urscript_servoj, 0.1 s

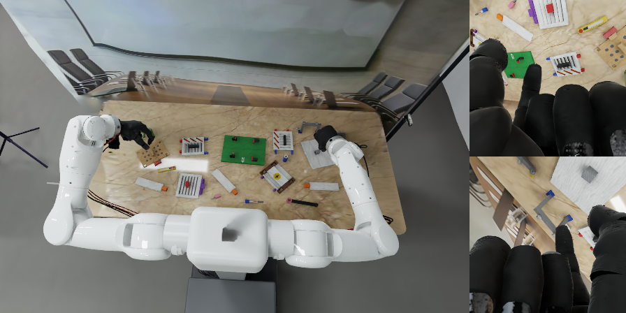R joints -79 -28 76 -96 -63 -23 22, 512 -398 190, 8 6 -99, -99 -14 -9, 30, tips 5 -127 190, 9 -166 190, -3 -130 114, 11 -124 105, 25 -127 96. L joints 77 -13 -98 -101 -12 1 -73, 371 338 362, -42 -63 -65, 83 2 -56, 30, tips -19 136 202, -15 166 189, -25 138 99, -4 131 97, 12 130 94. Camera -166 -34 1308, 47 3 -88, 5 -100 -1
servoj([-1.3701, -0.4896, 1.3257, -1.6749, -1.0999, -0.3965, 0.3787]) # right
rq_move(177) # right
set_thumb([0.005, -0.127, 0.190]) # right
set_index([0.009, -0.166, 0.190]) # right
set_middle([-0.003, -0.130, 0.114]) # right
set_ring([0.011, -0.124, 0.105]) # right
set_little([0.025, -0.127, 0.096]) # right
servoj([1.3471, -0.2346, -1.7181, -1.7619, -0.2013, 0.0198, -1.2723]) # left
rq_move(181) # left
set_thumb([-0.019, 0.136, 0.202]) # left
set_index([-0.015, 0.166, 0.189]) # left
set_middle([-0.025, 0.138, 0.099]) # left
set_ring([-0.004, 0.131, 0.097]) # left
set_little([0.012, 0.130, 0.094]) # left

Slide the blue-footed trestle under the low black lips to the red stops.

servoj([-1.2939, -0.5610, 1.2641, -1.6317, -1.1872, -0.3733, 0.3883]) # right
rq_move(179) # right
rq_move(185) # left
